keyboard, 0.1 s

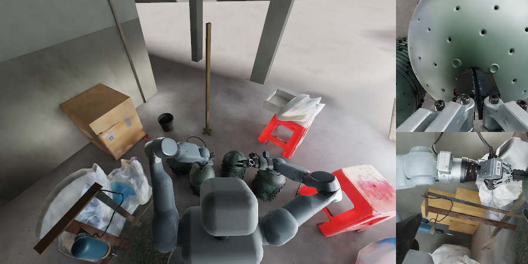R 248 968 546, -100 -3 1, -2 96 26, 101. L 14 1133 582, 0 99 13, 29 13 -95, 3. Camera 1475, -1 75 66, 100 2 0

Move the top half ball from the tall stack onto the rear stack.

L> f1 s1 z13
